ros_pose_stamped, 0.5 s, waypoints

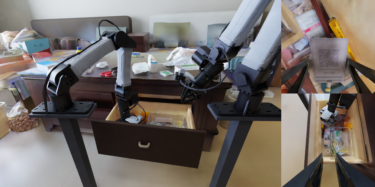R 144 -145 494, 7 56 -82, 99 -13 0, 33. L 182 121 255, -24 -14 -96, -78 62 10, 97. Camera -408 1 801, 89 7 -45, 6 -100 -3
right_pose: {position: {x: 0.1437, y: -0.1453, z: 0.4942}, orientation: {x: -0.718, y: -0.629, z: -0.222, w: 0.197}}
right_gripper: {position: 0.0327}
left_pose: {position: {x: 0.1816, y: 0.1211, z: 0.2547}, orientation: {x: 0.435, y: -0.890, z: 0.011, w: 0.140}}
left_gripper: {position: 0.0971}

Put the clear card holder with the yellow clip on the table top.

right_pose: {position: {x: 0.1433, y: -0.1453, z: 0.4941}, orientation: {x: -0.718, y: -0.630, z: -0.220, w: 0.198}}
right_gripper: {position: 0.0334}
left_pose: {position: {x: 0.1810, y: 0.1188, z: 0.2516}, orientation: {x: 0.434, y: -0.889, z: 0.021, w: 0.143}}
left_gripper: {position: 0.0773}
